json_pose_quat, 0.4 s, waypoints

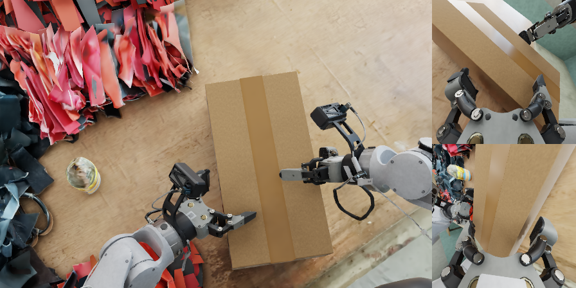R 380 -162 129, 41 60 -69, 10 -78 -62, 121. L 379 -25 113, 29 -92 -27, -82 -38 42, 119. Camera 233 65 1119, 24 -9 -97, -34 -94 0
{"right": {"position": [0.380, -0.162, 0.129], "rotation": [0.330, -0.919, 0.023, -0.213], "gripper": 0.121}, "left": {"position": [0.379, -0.025, 0.113], "rotation": [0.458, 0.732, -0.316, 0.393], "gripper": 0.119}}

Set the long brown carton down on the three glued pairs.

{"right": {"position": [0.379, -0.169, 0.136], "rotation": [0.326, -0.920, 0.024, -0.215]}, "left": {"position": [0.381, -0.019, 0.121], "rotation": [0.455, 0.734, -0.315, 0.395]}}
